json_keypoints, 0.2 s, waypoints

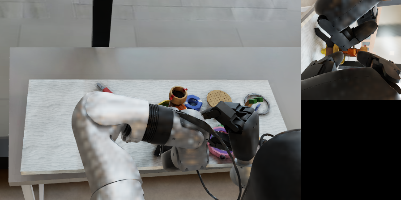R 297 -19 165, 42 89 -18, 13 14 98, 25, tips -20 82 124, -18 115 115, -53 60 56. L 300 45 163, 99 11 1, 0 3 -100, 11, tips 1 73 125, 0 90 128, 42 40 58. Camera -135 202 780, 61 -16 -78, -8 -99 14
{"right": {"points": [246.2, -125.6, 186.5, 293.9, -22.0, 142.6, 299.8, -15.8, 187.3], "thumb": [-20.1, 81.8, 123.6], "index": [-18.1, 114.5, 115.2], "middle": [-53.4, 59.9, 56.5]}, "left": {"points": [180.3, 32.2, 162.1, 299.7, 45.6, 147.5, 299.6, 44.7, 178.4], "thumb": [0.9, 72.9, 125.5], "index": [-0.3, 90.4, 128.0], "middle": [42.3, 40.4, 58.4]}}

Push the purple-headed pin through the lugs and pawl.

{"right": {"points": [244.5, -129.8, 188.8, 292.4, -25.9, 144.1, 298.6, -19.7, 195.3], "thumb": [-20.1, 81.9, 123.5], "index": [-17.9, 114.1, 115.1], "middle": [-53.3, 59.9, 56.4]}, "left": {"points": [181.9, 28.7, 161.0, 301.1, 43.3, 152.4, 300.9, 43.0, 172.4], "thumb": [0.9, 72.9, 125.4], "index": [-0.1, 90.7, 128.2]}}
